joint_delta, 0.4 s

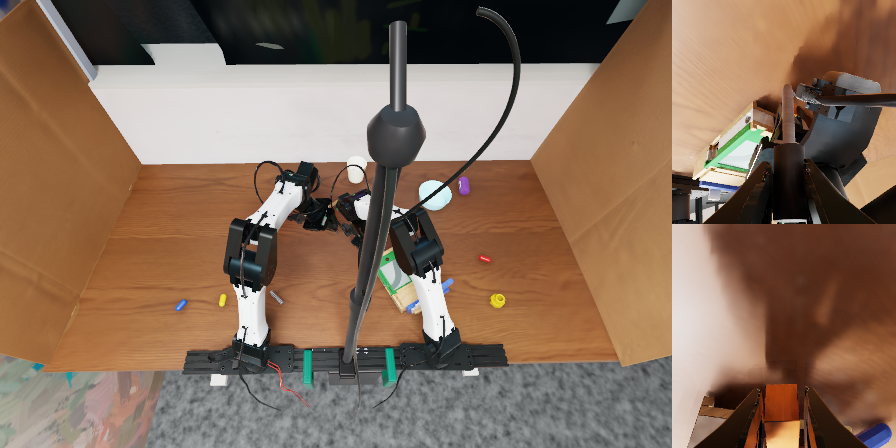R joints 31 128 96 -72 15 -11, 339 -107 31, -8 -34 -94, 69 -70 19, 19. L joints -19 114 94 -60 35 -87, 366 31 138, -3 -58 -82, 91 -35 21, 13. Camera -184 42 995, 55 -2 -84, -2 -100 1

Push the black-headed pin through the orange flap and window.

R503498516481499504507 L500500500500500500487
